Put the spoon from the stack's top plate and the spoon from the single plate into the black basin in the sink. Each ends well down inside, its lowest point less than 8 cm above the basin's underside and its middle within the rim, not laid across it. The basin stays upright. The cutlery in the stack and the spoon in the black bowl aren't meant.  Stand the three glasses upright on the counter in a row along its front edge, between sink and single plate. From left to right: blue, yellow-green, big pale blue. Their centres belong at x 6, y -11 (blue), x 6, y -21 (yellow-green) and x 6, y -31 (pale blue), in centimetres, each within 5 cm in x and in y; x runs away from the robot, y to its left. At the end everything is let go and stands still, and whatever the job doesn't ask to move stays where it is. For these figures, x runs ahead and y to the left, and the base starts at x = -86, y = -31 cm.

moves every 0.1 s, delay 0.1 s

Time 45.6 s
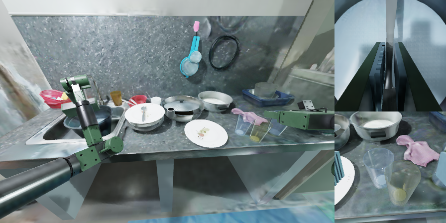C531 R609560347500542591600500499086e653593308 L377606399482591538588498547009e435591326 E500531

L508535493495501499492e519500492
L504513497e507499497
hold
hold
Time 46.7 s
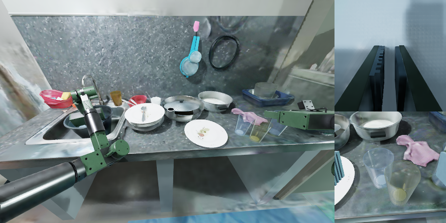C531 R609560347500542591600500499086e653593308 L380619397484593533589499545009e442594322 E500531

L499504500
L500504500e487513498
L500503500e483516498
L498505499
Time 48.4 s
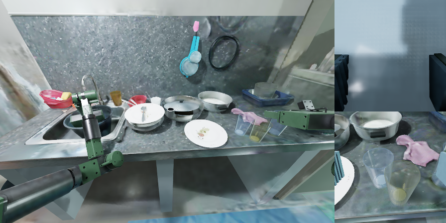C531 R609560347500542591600500499086e653593308 L380623397484593533589500546048e433604321 E500531

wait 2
L498478504502500501500
L496457509504500502500
L495447511505500503500
L495447510505500503500e484479514
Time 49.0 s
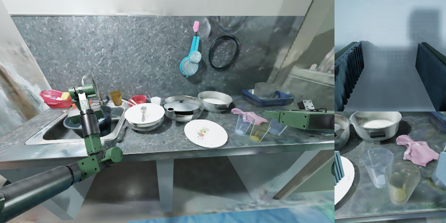C531 R609560347500542591600500499086e653593308 L379612399482592536589500546048e431599324 E500531

L502448502505500503500e488483510
L508450495505499503500
L517454488505499503500
L522456482505500503500
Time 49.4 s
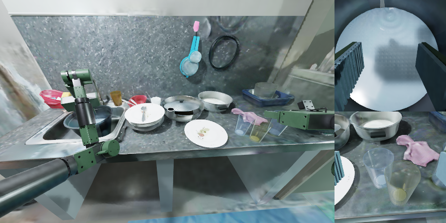C531 R609560347500542591600500499086e653593308 L380591399477588542588500547048e429591328 E500531

L524459479505500503500e510490501
L524459479505500503500e509489501
L524459480505500503500
L524458480505500503500
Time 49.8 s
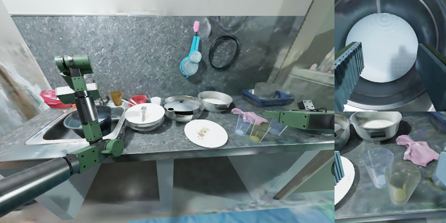C531 R609560347500542591600500499086e653593308 L390574390473584548588501547048e434587328 E500531

L514476488503500501500
L504493497
hold
hold
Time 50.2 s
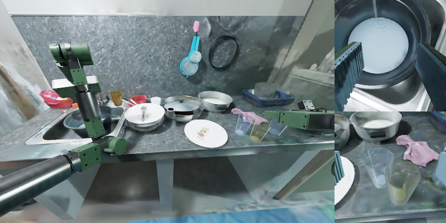C531 R609560347500542591600500499086e653593308 L395564386472581552588500547048e437582329 E500531

hold
L502498501e499500500
L505494505502501500500e497499501
L510490510505503499500e495499502
L515485513507505499500e492499503
L521481515508506498500e489498504
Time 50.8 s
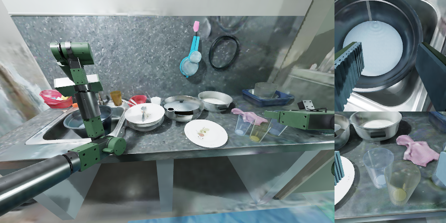C531 R609560347500542591600500499086e653593308 L398562389475579556590498544048e436582329 E500531

L527479517509508497500e486497505
L532478516509510497500e484497505
L537479513508510497500e483497505
L542481510506511497500e482496505
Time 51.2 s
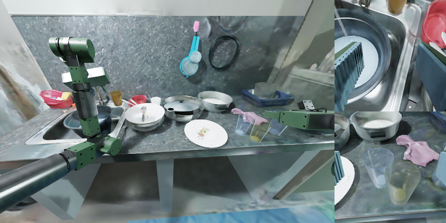C531 R609560347500542591600500499086e653593308 L411554396486572568594488532048e430582331 E500531

L545485506505513498500e482496505
L548490502503513498500e481496505
L548496497501513498500e481496504
L547502491498513499500e482496504
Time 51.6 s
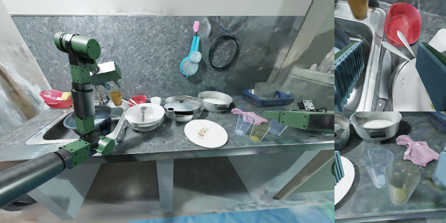C531 R609560347500542591600500499086e653593308 L431548398502568573597482514048e422580333 E500531

L544508487496512499500e482495503
L540512484495511500500e483496503
L535515482494510501500e484497502
L529517482494509501500e486497502
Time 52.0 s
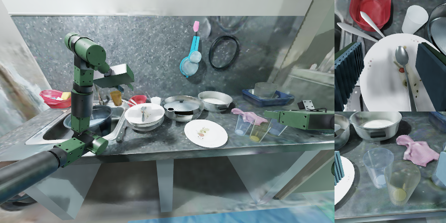C531 R609560347500542591600500499086e653593308 L449552392515572567598481498048e416579334 E500531

L523517482494507501500e488498501
L517516484494505501500e490498501
L512512488495504501500e493498501
L506507493497502501500e496499500
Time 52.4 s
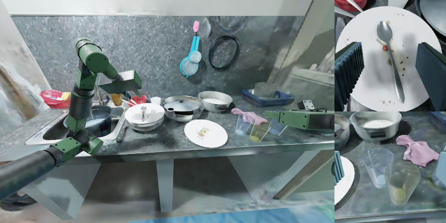C531 R609560347500542591600500499086e653593308 L458559385520578559598482490048e411578335 E500531

L502502498e498499500
hold
hold
hold
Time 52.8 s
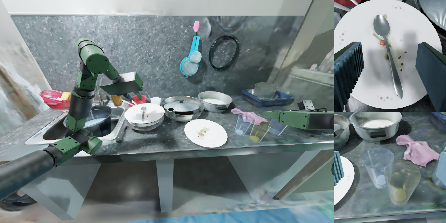C531 R609560347500542591600500499086e653593308 L459560384521579558598482490048e410577335 E500531

hold
L503507502498498501500e502500500
L508524509492493504500e508500500
L512542516487488508500e514499500
L512551516486485510500e518499499
L508547513489485510500e517499499
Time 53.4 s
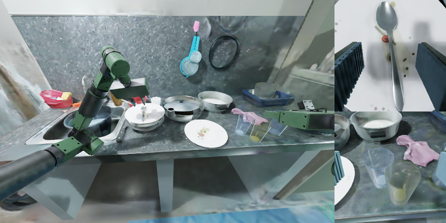C531 R609560347500542591600500499086e653593308 L462572389507587549599490505048e413577335 E500531

L504531508493490507500e511498499
L501512503497496503500e505499500
hold
hold
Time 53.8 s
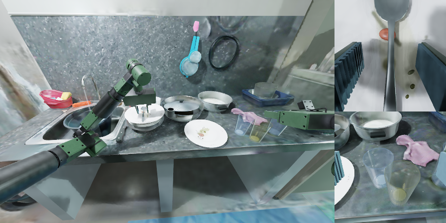C531 R609560347500542591600500499086e653593308 L464584391494591540599499517048e418577335 E500531

hold
hold
L500501500500500500480
L500503500500500500480
L500504500500500500492
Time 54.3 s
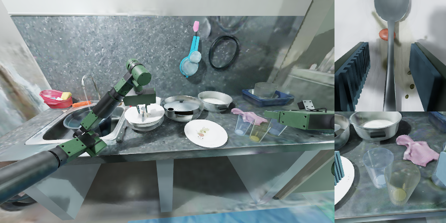C531 R609560347500542591600500499086e653593308 L464584391494591541598499517033e418577335 E500531

L500503501
L500502501
L500503501
L501504501
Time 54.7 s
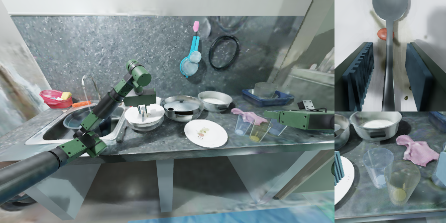C531 R609560347500542591600500499086e653593308 L464585392494591541599499517029e418578335 E500531

L501503500
L500503500
L500503501
L500504501
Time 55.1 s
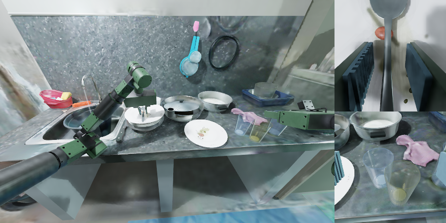C531 R609560347500542591600500499086e653593308 L465586392494591541599499517029e418578335 E500531

L500503501
hold
hold
hold
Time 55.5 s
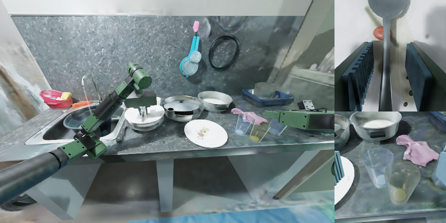C531 R609560347500542591600500499086e653593308 L465587392494591541599498517029e417579334 E500531

hold
L500499500500500500471
L500500500500500500471
L500500500500500500487
L500499500500500500491
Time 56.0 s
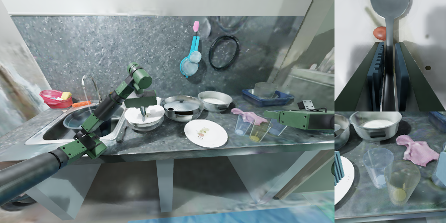C531 R609560347500542591600500499086e653593308 L465587392494591541599498517010e417579334 E500531

L500500500500500500491
L500500499500500500491
L498485498503507500491
L496471496507514500491
L493470493508516500491
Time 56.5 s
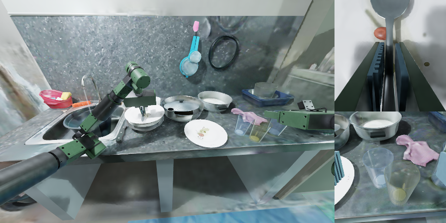C531 R609560347500542591600500499086e653593308 L464584391497590544599499510010e415579335 E500531

L491474491508515500491
L491475491508515500491
L491475491508516500491
L495486494505509500491
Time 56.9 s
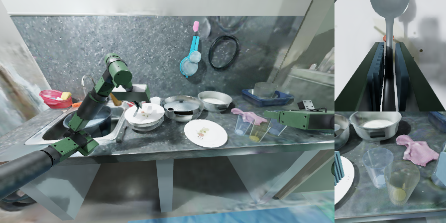C531 R609560347500542591600500499086e653593308 L461573388508584553599499486010e407577335 E500531

L498496498
hold
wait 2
L478502509499496500491e488502499
L420505527497487499491e458507495
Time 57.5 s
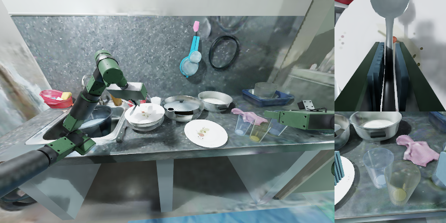C531 R609560347500542591600500499086e653593308 L459570388511583555598499482010e402577335 E500531

L355508536496477499491e427510487
L399506520497483500491e450506489
L391504508497482501491e448504484
L362503501497479500491e435504476
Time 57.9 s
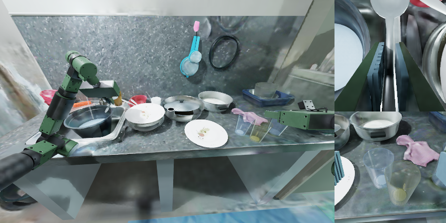C531 R609560347500542591600501499086e653593308 L415572398498585553600498506010e382580331 E500531

L382501495498481500491e446502478
L452500495499493500491e478500490
L492500499
hold
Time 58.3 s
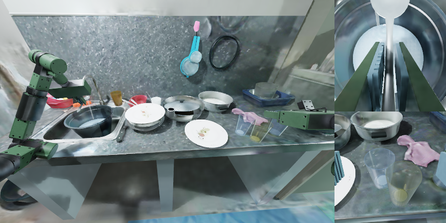C531 R608560347500542591600500500086e653593308 L379573397488586549597498526010e365580325 E500531

hold
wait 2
L501509503498500500491e499502499
L502535509491502499491e497505497
L501567513483503498491e495510495
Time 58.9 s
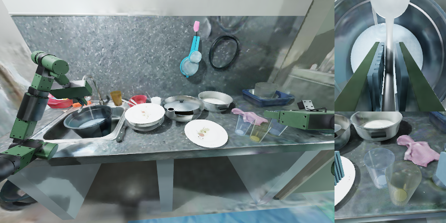C531 R608560347500542591600500500086e653593308 L380576398489588547597499525010e365581324 E500531

L498588510478502497491e493513493
L495592503478500495491e493513493
L494580497482499495491e494511493
L494552496489499497491e496507495
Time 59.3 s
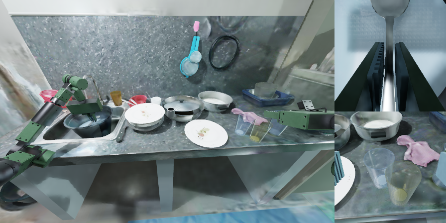C531 R608560347500542591600500500086e653593308 L379611401496598519597500523010e363586322 E500531

L497521498495499499491e498502498
L499504499
hold
hold
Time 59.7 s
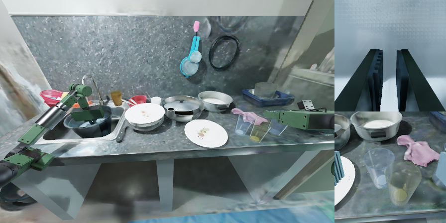C531 R608560347500542591600500500086e653593308 L378621400497599512597500523010e362588321 E500531

hold
L500501500
L500503500
L500504500
L500502500
L500502500
L500503500
L500504500
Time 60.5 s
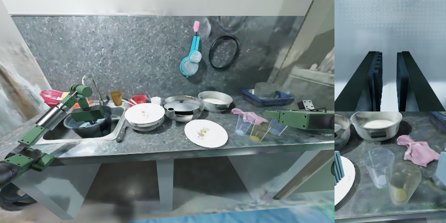C531 R608560347500542591600500500086e653593308 L378622400497599512597500523010e362588321 E500531

L500503500
L500503500
L500503500
L500503500
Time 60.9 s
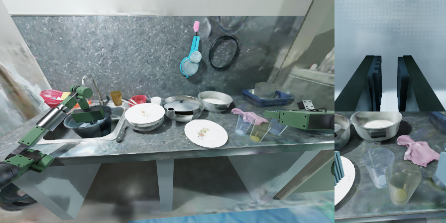C531 R608560347500542591600500500086e653593308 L379623400497599512597500523010e362589320 E500531

L500502500
hold
hold
hold
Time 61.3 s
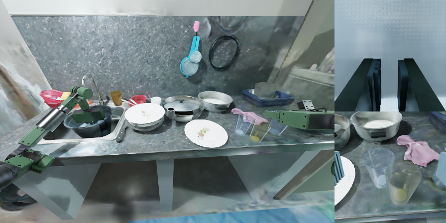C531 R608560347500542591600500500086e653593308 L379624400497599512597500523010e362589320 E500531

hold
L500500500500500500539
L500500500500500500539
L500500500500500500527
L500500500500500500507
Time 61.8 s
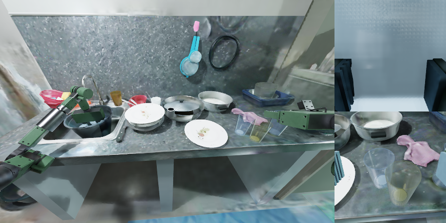C531 R608560347500542591600500500086e653593308 L379624400497599512597500523045e362589320 E500531

hold
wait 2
L499478502504500501500
L499456504508500502500
L499447504510500502500
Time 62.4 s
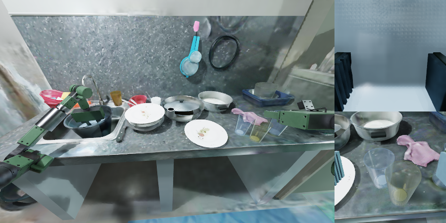C531 R608560347500542591600500500086e653593308 L379619400496599515597500523049e361588320 E500531

L499447503510500502500
L499448495511500503500
L500449488512500503500
L500454479512500503500
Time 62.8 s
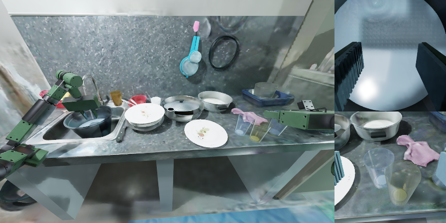C531 R608560347500542591600500500086e653593308 L379597400493595531597500523049e358582320 E500531

L500458472513500503500
L500460469514500504500
L501460469514500504500e478490487
L500477482508500502500e483489491
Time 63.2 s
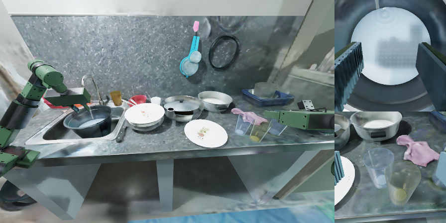C531 R608560347500542591600500500086e653593308 L379579389488586549597500523049e353581317 E500531

L499493495
hold
hold
hold
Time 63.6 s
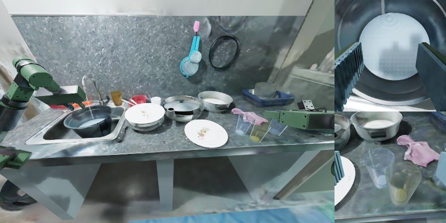C531 R608560347500542591600500500086e653593308 L378575385487584553597500524049e349579315 E500531

hold
R500500502499499499500e500501499
R500502505496496498500e500501499
R500506509492493496500e500502499
R499509513489490494500e500501500
R499511516487486493500e499501500
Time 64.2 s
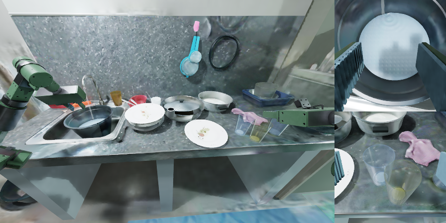C531 R609562350496549587600496507086e653594308 L378575385487584553597500524049e349579315 E500531

R499514518485483493500e499502500
R499516518484481493500e499501500
R499517518485480494500e499501500
R499519519486480497500e499503499
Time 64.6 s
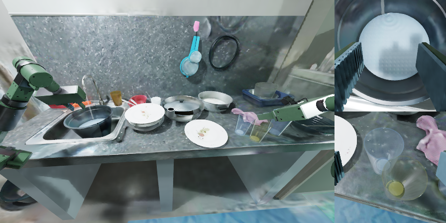C531 R609568357482568571593489534086e653595307 L378575385487584553597500524049e349579315 E500531

R500519518488480499500e500503499
R500518516490481500500e500503499
R500516513492483501500e499502500
R500513510494486502500e499501500
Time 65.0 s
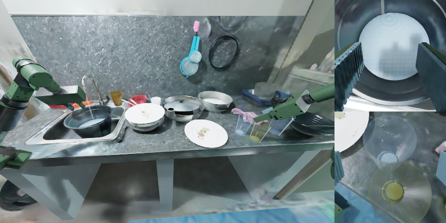C531 R608575364466579551579495561086e653595307 L378575385487584553597500524049e349579315 E500531

R501510508495490502500e500501500
R500506505497495501500e500500500
R500502502e500500500
hold
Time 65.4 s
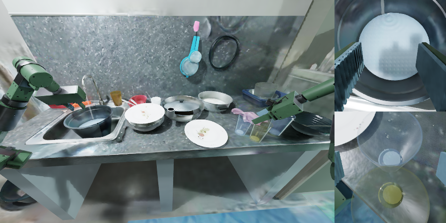C531 R609580367458581541571500571086e652597307 L378575385487584553597500524049e349579315 E500531

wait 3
R492514508e496509498
R478541523e489526494
R474548524e487529492
R486527511e493516496
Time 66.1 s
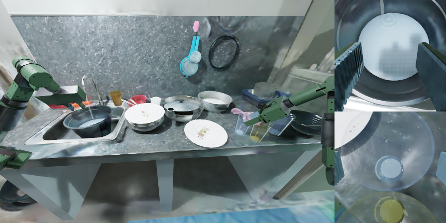C531 R603589373458581541570500571086e650601306 L378575385487584553597500524049e349579315 E500531

R497506502
hold
hold
hold
R500499500500500500460
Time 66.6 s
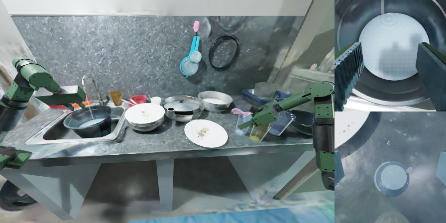C531 R600594375458581541570500571086e649605305 L378575385487584553597500524049e349579315 E500531

R500499500500500500460
R500500500500500500460
R500500500500500500460
R500500500500500500460
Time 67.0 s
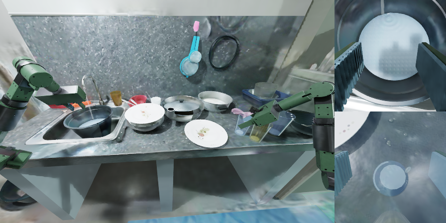C531 R600594375458581541570500571071e648604305 L378575385487584553597500524049e349579315 E500531

R499489500
R497479500
R485472500
R474470499
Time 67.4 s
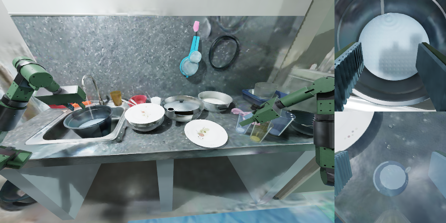C531 R599588374458581541571500571071e646601309 L378575385487584553597500524049e349579315 E500531

R469469499
R468469498e448488534
R481482499
R490495500
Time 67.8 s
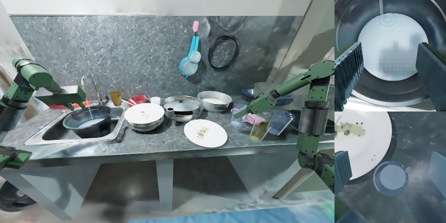C531 R588577374458581541570500571071e635595319 L378575385487584553597500524049e349579315 E500531

hold
hold
hold
R493501501500499500490e495501502
R472503503500497500490e480503507
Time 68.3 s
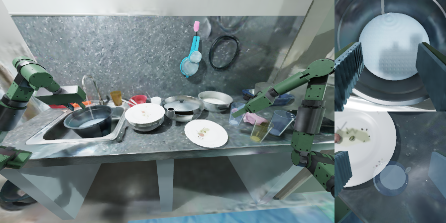C531 R586576374458581541570500571071e629595322 L378575385487584553597500524049e349579315 E500531

R443506505500495501490e459505512
R416508503499493502490e440508515
R395508497499491502490e425508513
R381505486500489503490e414507508
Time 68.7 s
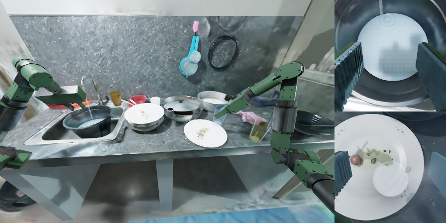C531 R560578375453580537564502576071e611597326 L378575385487584553597500524049e349579315 E500531

R373502474501488503490e407506500
R374498462502488503490e406503491
R381494452502488503490e410500483
R395491446502489504490e420498478
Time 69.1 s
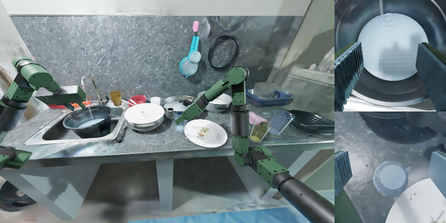C531 R509579364445578530551503586071e575599325 L378575385487584553597500524049e349579315 E500531

R413489448502491504490e434497476
R436490457502493503490e451496479
R463493472501496501490e470497486
R486498489e488498494
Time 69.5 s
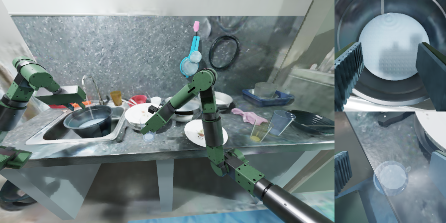C531 R477575345438574526541502591071e550598317 L378575385487584553597500524049e349579315 E500531

R497499498
hold
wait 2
R487508504499502499490e496500497
R461527512497506495490e486498493
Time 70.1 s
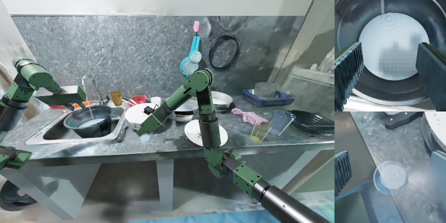C531 R474576344438574526541503591071e547598315 L378575385487584553597500524049e349579315 E500531

R444543517498508491490e479496489
R456539513500507492490e482496491
R481518505500503496490e492498496
R496503501
